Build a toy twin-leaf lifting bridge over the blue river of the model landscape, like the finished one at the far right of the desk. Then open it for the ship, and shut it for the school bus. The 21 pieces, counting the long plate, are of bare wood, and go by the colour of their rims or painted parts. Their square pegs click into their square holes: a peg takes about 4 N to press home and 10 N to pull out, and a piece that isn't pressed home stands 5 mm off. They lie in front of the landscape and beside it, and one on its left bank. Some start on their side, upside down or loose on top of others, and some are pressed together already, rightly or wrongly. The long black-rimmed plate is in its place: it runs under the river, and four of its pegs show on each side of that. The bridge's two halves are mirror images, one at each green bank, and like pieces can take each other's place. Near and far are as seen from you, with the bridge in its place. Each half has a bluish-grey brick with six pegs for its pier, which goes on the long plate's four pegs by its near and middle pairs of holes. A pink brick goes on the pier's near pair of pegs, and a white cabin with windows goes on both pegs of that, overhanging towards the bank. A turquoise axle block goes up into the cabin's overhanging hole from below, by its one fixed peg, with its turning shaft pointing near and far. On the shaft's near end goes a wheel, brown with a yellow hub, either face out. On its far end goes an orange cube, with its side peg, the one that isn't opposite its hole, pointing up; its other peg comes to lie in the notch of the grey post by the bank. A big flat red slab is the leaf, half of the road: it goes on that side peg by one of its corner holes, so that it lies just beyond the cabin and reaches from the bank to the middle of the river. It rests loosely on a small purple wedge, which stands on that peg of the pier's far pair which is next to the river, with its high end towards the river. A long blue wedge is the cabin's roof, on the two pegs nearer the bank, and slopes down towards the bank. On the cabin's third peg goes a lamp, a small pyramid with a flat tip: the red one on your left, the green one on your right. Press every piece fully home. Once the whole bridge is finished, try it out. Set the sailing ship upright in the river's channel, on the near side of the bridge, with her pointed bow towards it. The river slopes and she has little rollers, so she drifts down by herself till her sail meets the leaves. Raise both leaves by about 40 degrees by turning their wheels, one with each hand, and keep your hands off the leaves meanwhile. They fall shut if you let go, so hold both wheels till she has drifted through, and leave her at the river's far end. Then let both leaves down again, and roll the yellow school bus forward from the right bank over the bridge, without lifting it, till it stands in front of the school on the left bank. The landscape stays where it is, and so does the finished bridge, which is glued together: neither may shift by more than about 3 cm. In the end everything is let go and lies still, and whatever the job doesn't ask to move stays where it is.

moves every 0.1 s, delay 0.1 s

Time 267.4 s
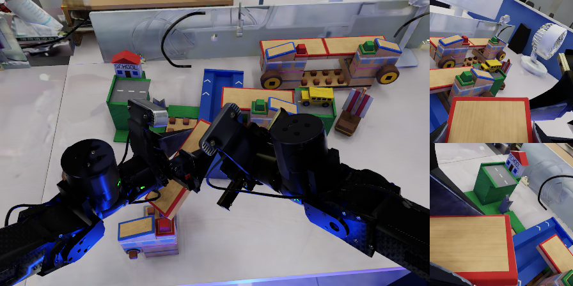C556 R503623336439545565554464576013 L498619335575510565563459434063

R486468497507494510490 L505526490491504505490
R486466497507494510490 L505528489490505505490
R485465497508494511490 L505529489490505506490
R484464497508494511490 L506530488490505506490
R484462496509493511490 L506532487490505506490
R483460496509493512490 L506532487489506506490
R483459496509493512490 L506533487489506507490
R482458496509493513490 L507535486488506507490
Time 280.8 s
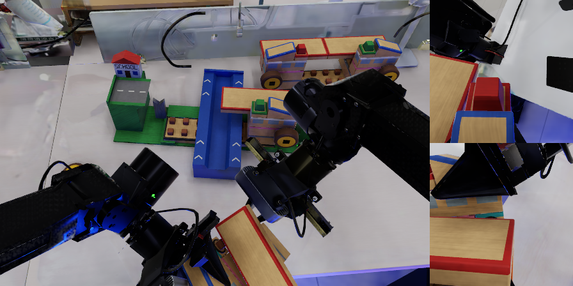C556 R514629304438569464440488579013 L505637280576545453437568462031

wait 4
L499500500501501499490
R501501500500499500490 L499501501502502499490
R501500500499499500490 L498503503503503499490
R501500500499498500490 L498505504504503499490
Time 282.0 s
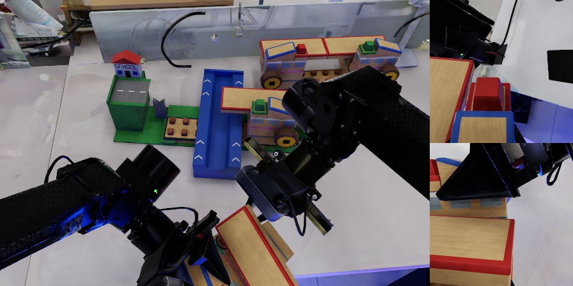C556 R514629304439569461438489578013 L505638282575545452438573471031

R500498499498499501490 L496508503503502502490
L496508502502501502490
L497507502502500503490
L497506501501500503490
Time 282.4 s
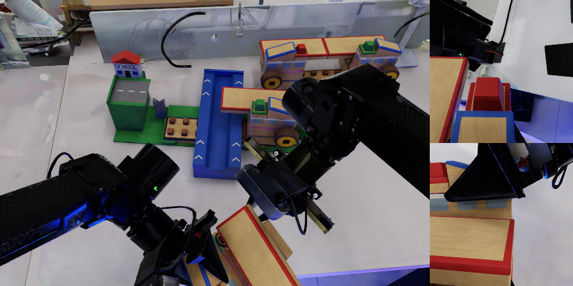C556 R514629304439568460438490578013 L504639283575545451439575475031

L497507501501500503490
L497507502501500503490
L497506502501500503490
L498505501501499503490
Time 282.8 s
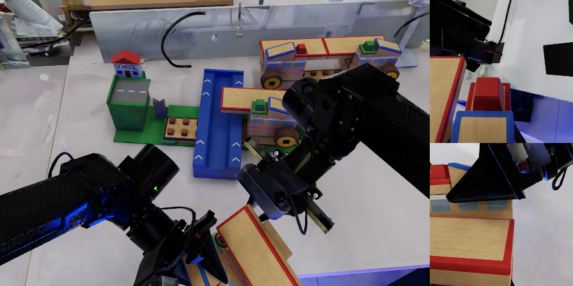C556 R514629304439568459438490578013 L504639283575545451438575475031

L499504501
L499503501
L500502501
hold
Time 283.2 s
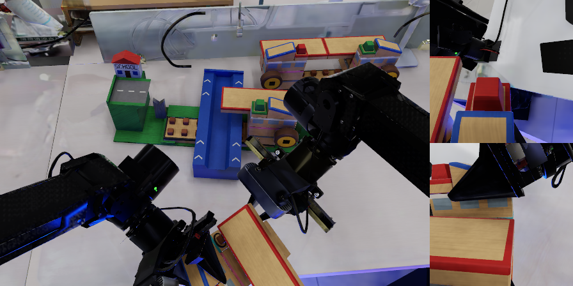C556 R514629304439568460438490578013 L504640283574547452437574476031

hold
hold
hold
hold
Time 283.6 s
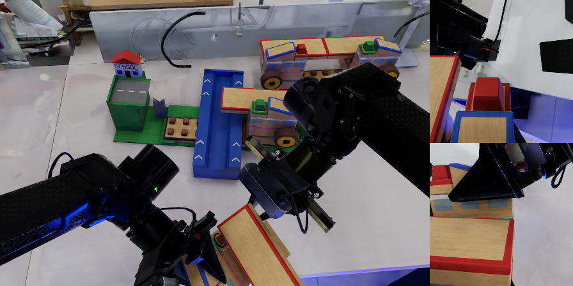C556 R514629304439568460438490578013 L504640283574547452437574476031

R496502498501498500490
R493504495503496500490
R493505497503496500490
R496506499
R498506501
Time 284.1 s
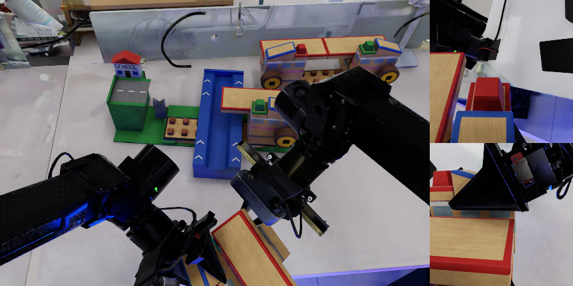C556 R512630302440568458435488575013 L504640283574548452437574476031

R499506501
R499506501
R499507500
R499505501
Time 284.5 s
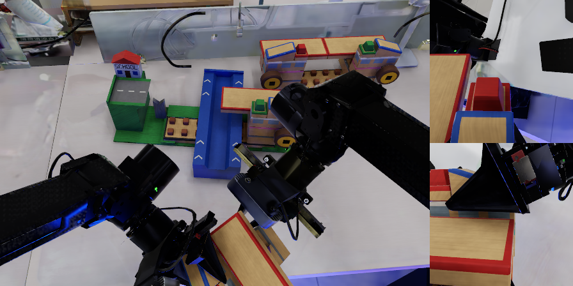C556 R511631302440568458434488574013 L504641283574548452436573475031

R500503501
R501503501 L501498500
R501502501
R501502501
R501503501
R501502501
R501502501
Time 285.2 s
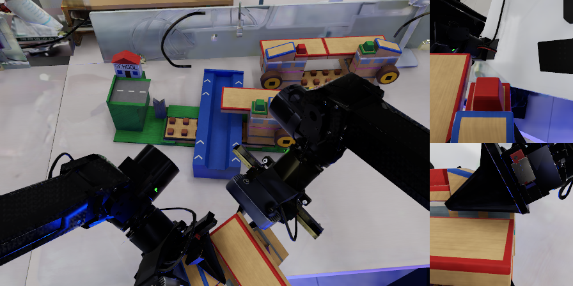C556 R511632302440568458435488575013 L503641283573548452436573475031

R501502501 L501498500
R501502501
L501498500
hold
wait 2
